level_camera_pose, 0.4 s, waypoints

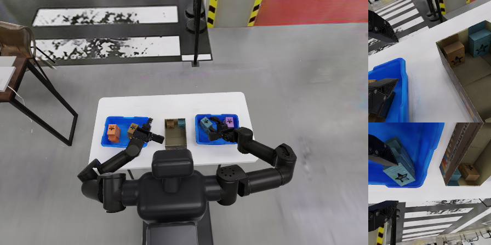R 191 1241 648, -44 59 67, -6 -77 64, 69. L -226 1243 633, 3 74 68, -37 64 -68, 69. Camera 1397, 1 89 47, 100 -1 0
R548810412456559567494423564069 L444811408503574568463564432069

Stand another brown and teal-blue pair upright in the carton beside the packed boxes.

R550812411453557568523434571069 L430812402510569572507572431070
